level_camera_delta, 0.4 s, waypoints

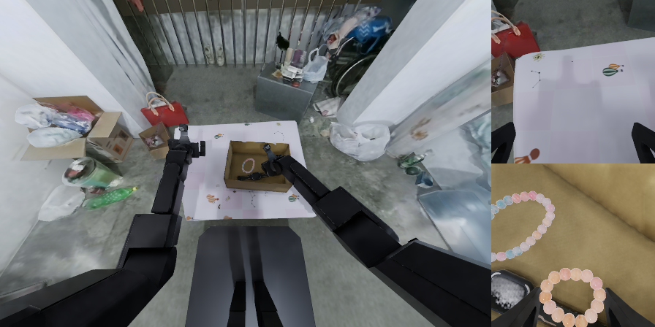R 114 634 349, -27 86 43, 85 0 53, 54. L -252 505 399, -10 53 84, 99 14 3, 99. Base. Camera 688, 0 87 50, 100 0 0

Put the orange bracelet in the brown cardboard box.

R504518506499501500459 L500500500500500500499 B500500500
